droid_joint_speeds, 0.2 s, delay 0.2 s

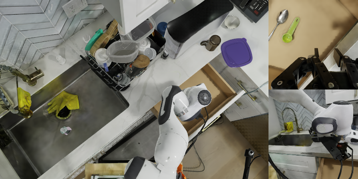R joints -37 11 7 -124 22 142 -29, 530 -261 245, 23 13 -97, 29 94 19, 38. Camera 256 -7 1642, 21 0 -98, 0 -100 0

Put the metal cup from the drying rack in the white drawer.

[0.07, -0.40, 0.07, -0.08, 0.21, -0.23, -0.57, 0.58]
